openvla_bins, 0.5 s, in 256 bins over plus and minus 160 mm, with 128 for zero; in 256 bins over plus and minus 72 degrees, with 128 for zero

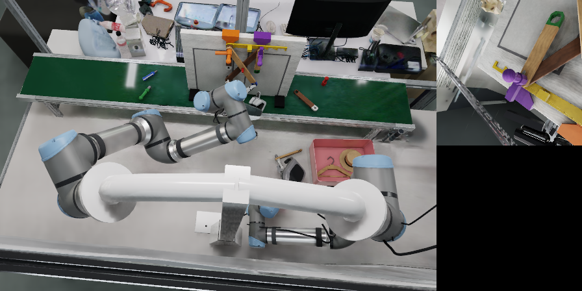R 345 99 1681, -39 -42 82, 88 -44 19, 28, tips -36 107 200, -34 151 201, -24 122 123, -46 121 109, -64 115 91. L 172 -252 1423, 21 -81 54, 57 55 61, 33, tips 40 106 197, 36 154 198, 26 121 119, 47 120 105, 66 113 87. Camera 1623, 0 -40 -92

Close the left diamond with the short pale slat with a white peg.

126 132 149 128 128 128 89 128 128 128 128 128 128 128 128 128 128 128 128 128 128 128 128 128 128 128 128 128 98 128 128 128 128 128 128 128 128 128 128 128 128 128 128 128
